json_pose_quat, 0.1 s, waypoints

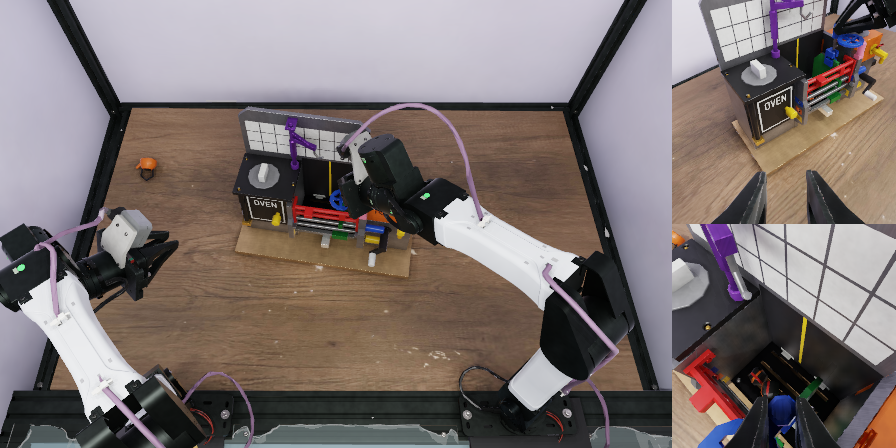R 366 -1 217, 64 44 -63, 55 -84 -2, 12. L 213 286 267, 66 -65 -37, -70 -71 0, 20. Camera -178 25 979, 51 -1 -86, 0 -100 1
{"right": {"position": [0.366, -0.001, 0.217], "rotation": [0.131, -0.867, -0.254, -0.409], "gripper": 0.012}, "left": {"position": [0.213, 0.286, 0.267], "rotation": [0.213, 0.766, -0.315, 0.519], "gripper": 0.020}}

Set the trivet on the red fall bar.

{"right": {"position": [0.366, 0.001, 0.212], "rotation": [0.135, -0.865, -0.256, -0.410], "gripper": 0.000}, "left": {"position": [0.213, 0.286, 0.266], "rotation": [0.214, 0.763, -0.318, 0.520], "gripper": 0.019}}
